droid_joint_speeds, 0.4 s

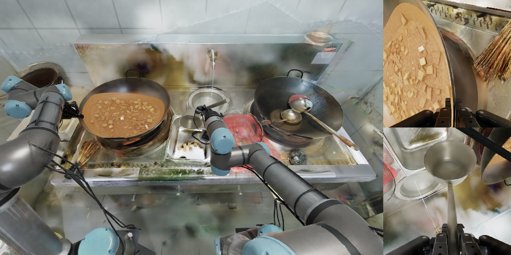R joints 101 -97 130 -190 -94 31, 528 -94 373, 92 10 -38, 9 89 44, 16. L joints 115 -65 77 -102 -119 1, 602 591 245, 21 -44 -88, -35 80 -48, 8. Camera -75 -14 965, 63 -1 -77, -2 -100 0

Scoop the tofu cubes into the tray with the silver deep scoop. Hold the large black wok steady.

[-0.04, 0.33, -0.94, 1.19, 0.32, 0.23, 1.00, 0.00, 0.00, 0.00, 0.00, 0.00, 0.00, 0.99]
